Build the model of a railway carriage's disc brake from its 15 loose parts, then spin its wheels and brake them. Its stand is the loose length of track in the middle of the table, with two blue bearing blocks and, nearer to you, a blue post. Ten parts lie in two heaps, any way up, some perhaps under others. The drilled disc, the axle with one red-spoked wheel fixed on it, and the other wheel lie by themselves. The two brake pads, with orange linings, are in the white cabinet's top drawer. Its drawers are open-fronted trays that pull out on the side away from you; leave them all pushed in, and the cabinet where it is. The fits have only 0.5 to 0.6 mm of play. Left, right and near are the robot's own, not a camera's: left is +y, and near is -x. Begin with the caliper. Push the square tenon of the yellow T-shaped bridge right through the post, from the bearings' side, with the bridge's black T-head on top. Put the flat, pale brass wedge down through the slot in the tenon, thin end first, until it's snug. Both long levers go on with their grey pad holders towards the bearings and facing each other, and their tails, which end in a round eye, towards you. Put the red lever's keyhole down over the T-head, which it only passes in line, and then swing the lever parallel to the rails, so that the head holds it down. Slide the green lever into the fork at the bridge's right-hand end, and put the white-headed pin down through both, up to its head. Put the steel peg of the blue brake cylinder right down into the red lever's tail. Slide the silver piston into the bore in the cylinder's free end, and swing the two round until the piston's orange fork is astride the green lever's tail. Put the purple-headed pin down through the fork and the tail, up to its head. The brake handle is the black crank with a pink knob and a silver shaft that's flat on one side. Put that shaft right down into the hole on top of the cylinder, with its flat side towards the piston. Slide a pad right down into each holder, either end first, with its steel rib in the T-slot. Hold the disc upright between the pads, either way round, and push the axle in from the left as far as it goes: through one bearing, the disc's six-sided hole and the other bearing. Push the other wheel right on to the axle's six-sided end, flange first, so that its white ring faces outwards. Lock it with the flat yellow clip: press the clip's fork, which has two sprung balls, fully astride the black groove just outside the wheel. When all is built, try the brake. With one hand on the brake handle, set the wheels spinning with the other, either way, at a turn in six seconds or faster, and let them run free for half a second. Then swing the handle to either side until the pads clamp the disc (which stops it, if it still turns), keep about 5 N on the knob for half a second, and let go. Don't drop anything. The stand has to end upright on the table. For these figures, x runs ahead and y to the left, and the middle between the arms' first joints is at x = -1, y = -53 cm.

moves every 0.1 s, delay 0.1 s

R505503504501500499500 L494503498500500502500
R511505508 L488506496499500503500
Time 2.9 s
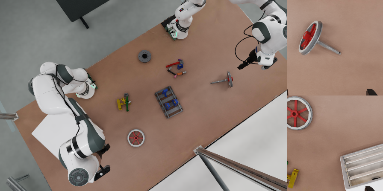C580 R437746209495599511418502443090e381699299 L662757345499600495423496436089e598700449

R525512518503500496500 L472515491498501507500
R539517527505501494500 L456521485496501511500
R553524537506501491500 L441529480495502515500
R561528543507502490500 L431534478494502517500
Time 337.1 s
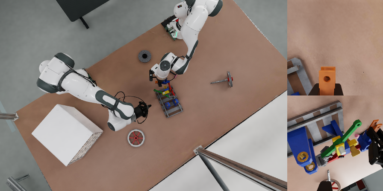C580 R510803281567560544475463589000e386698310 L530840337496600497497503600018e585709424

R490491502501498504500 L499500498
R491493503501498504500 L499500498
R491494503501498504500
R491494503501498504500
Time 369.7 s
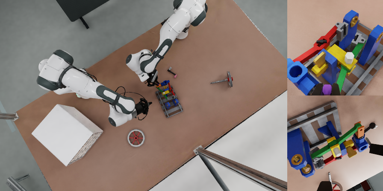C580 R512805288567562542479462590000e386698313 L527824326560574470458497409013e566718417

L500504501
L501498501
L501495501
L501495502
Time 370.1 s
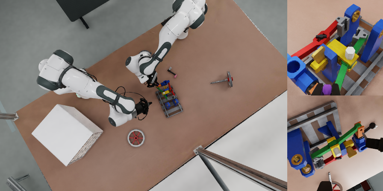C580 R512805288567562542479462590000e386698313 L527826326561574471459499409013e565720414

L501496502
L502497503
L502497502
L502497502
L502497502
L502497502
L502498503
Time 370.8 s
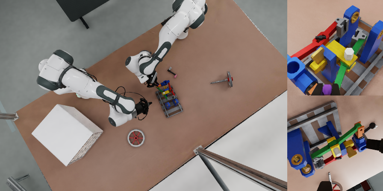C580 R512805288567562542479462590000e386698313 L527826326561574471459498409013e565719415

L502500503
L502501503
L501501502
hold
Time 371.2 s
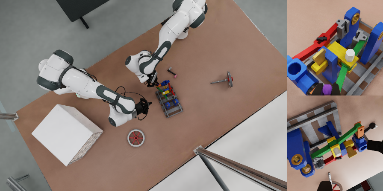C580 R512805288567562542479462590000e386698313 L527825327562573471459498409013e565719415

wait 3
L499503500500500500490
L499505500499500499490
L498508500498500497490
L497511500497500496490
L497511499497500496490
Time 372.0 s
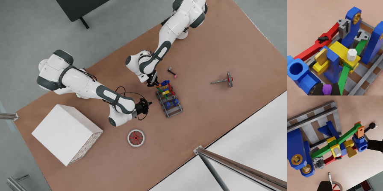C580 R512805288567562542479462590000e386698313 L528826327562572470458499409013e565719415

L496512498497499497490
L497511497498499498490
L498510495
L498509495
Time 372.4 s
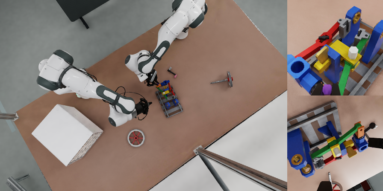C580 R512805288567562542479462590000e386698313 L527827328563571469457499410013e564719415

L498508495
L497508495
L497508495
L497507496
L496505496
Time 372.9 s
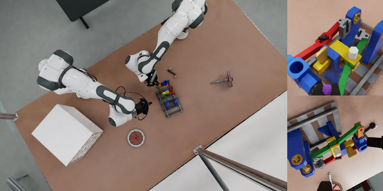C580 R512805288567562542479462590000e386698313 L528828328564570469457498410013e564720415

L496502496
L497500497
L499499498
hold
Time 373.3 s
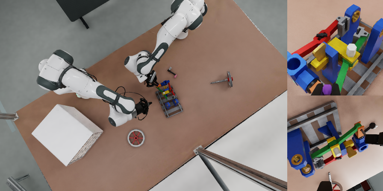C580 R512805288567562542479462590000e386698313 L526829327564570469458498409013e563721414

hold
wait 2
L501500501501500498490
L501500501501500497490
L500501501502500495490
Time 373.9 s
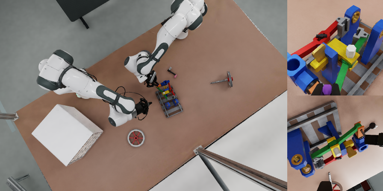C580 R512805288567562542479462590000e386698313 L527829327565569469459499409013e562722413

L498502500502501495490
L497503499502501496490
L498503498502501498490
L499501497
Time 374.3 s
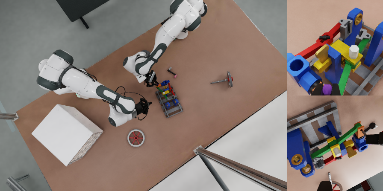C580 R512805288567562542479462590000e386698313 L527829328568567470459501409013e561723413

L500500497
L500501498
L499501499
hold
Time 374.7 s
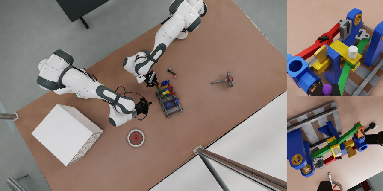C580 R512805288567562542479462590000e386698313 L527829327568567471459502409013e561724412

hold
hold
hold
hold
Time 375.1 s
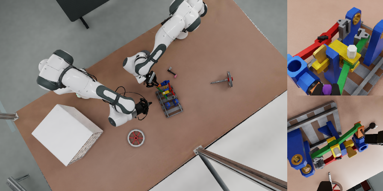C580 R512805288567562542479462590000e386698313 L527829327568567471458502409013e560724412

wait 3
L500499500499500498490
L500499500499500496490
L500499500499500495490
L500499500498500494490
L499499498498500496490
L500499496
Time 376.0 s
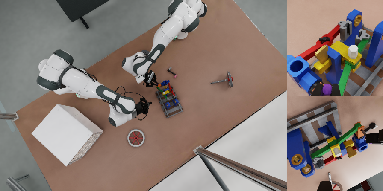C580 R512805288567562542479462590000e386698313 L526829328571564470458504409013e559725412

L500499495
L500499494
L500499494
L500499494
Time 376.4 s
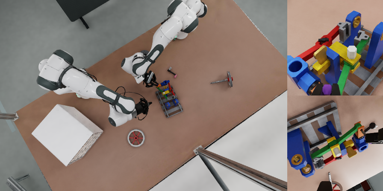C580 R512805288567562542479462590000e386698313 L526829327572563470459504409013e558726411

L500499495
L500500496
L500502497
L500504498
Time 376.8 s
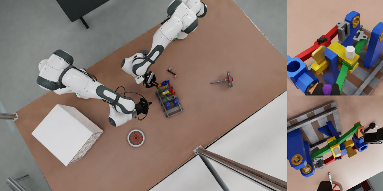C580 R512805288567562542479462590000e386698313 L526830326572563470459504409013e558727411

L500505498
L501505498
L500503497
L501501497
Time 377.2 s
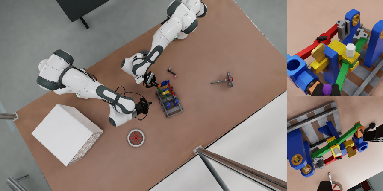C580 R512805288567562542479462590000e386698313 L526831326572563470459504409013e558727411

L501501497
L501501497
L501501497
L500501498
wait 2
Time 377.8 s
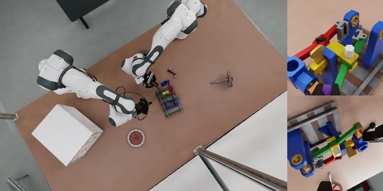C580 R512805288567562542479462590000e386698313 L526831326572562470458504409013e557727411

hold
hold
L500499500
L500498500
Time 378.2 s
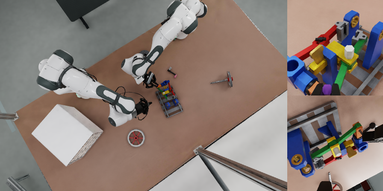C580 R512805288567562542479462590000e386698313 L526830325572562470459503409013e557727411

L500496500
L500494500
L500493500
L500493500
L500493501
L500493501
L499494501
L499494501
L498494502
L498494502
L498495503
L499495503
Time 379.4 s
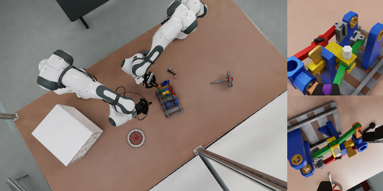C580 R512805288567562542479462590000e386698313 L526830325572563469459502409013e557727411

L500495503
L500496503
L500496503
L500496503
L500496503
L501497503
L501497502
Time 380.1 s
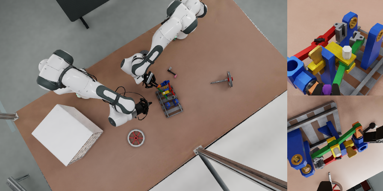C580 R512805288567562542479462590000e386698313 L525829325572562469459502409013e557727411

L501498502
L502499502
L502500502
L502501502
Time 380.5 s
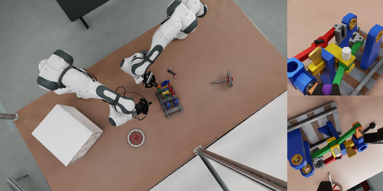C580 R512805288567562542479462590000e386698313 L525828325572562469458503409013e557727411

L502501503
L502501503
L502501503
L502501502
L502500501
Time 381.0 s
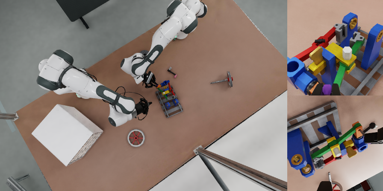C580 R512805288567562542479462590000e386698313 L525829326572562469459503409013e557727411

L501500501
hold
hold
hold
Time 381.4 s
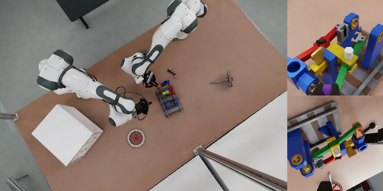C580 R512805288567562542479462590000e386698313 L526829326572563470459503409013e557727411

hold
hold
L499501498
L498502498
L498502497
L497503496
L497503496
L497503496
L497503496
L497503496
L497503496
L497503496
L498503496
L498502497
L498503497
L498503498
L499502498
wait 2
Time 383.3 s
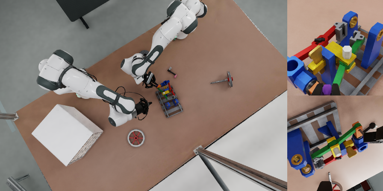C580 R512805288567562542479462590000e386698313 L525829325572563470459503409013e557727411

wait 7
L501499500
L502499500
L503500500
L503500500
L503500501
L503500501
L502500501
L502500501
L502500501
L502500501
L502500501
L502500501
L502500501
L502500501
hold
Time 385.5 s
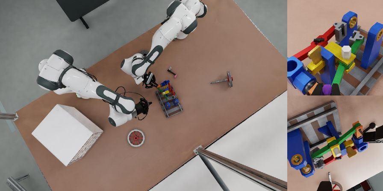C580 R512805288567562542479462590000e386698313 L526830325572562470459503409013e557727411

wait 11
L499499501
L498499501
L497499501
L496500501
L496500501
L496500501
L496500501
L496500501
L496500501
L497500501
hold
